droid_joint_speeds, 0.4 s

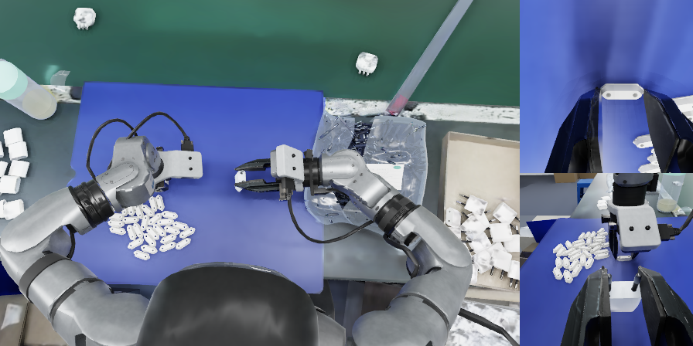R joints -46 -42 58 8 48 -12 48, 235 35 118, -8 98 -18, 100 8 -1, 21. L joints -54 66 -64 -16 1 58 -62, 244 198 12, 0 0 -100, -99 -16 0, 29. Camera 105 -4 725, 22 1 -97, 6 -100 0

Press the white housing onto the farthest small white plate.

[0.00, 0.00, 0.00, 0.00, 0.00, 0.00, 0.00, 0.87, -0.05, 0.07, -0.01, -0.07, 0.03, -0.05, -0.08, 0.68]
